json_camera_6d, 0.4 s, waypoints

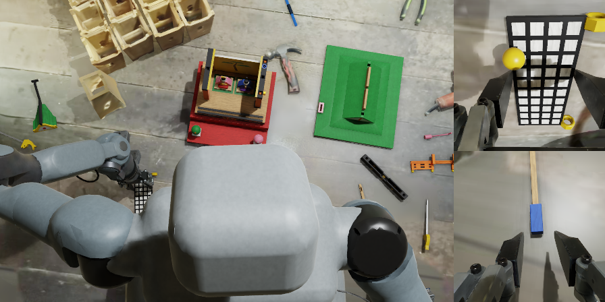R 475 341 1459, -16 -43 89, 98 -17 9, 31. L -266 119 1531, 12 40 91, 99 -7 -10, 58. Camera 1544, 0 -17 -99
{"right": {"position": [0.475, 0.341, 1.459], "rotation": [-0.116, -0.884, -0.453, 0.981, -0.174, 0.090], "gripper": 0.031}, "left": {"position": [-0.266, 0.119, 1.531], "rotation": [-0.022, -0.913, 0.408, 0.992, -0.070, -0.104], "gripper": 0.058}}

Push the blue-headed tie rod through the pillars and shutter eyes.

{"right": {"position": [0.467, 0.321, 1.492], "rotation": [-0.139, -0.906, -0.399, 0.981, -0.181, 0.070], "gripper": 0.031}, "left": {"position": [-0.266, 0.119, 1.531], "rotation": [-0.022, -0.913, 0.408, 0.992, -0.069, -0.103], "gripper": 0.017}}
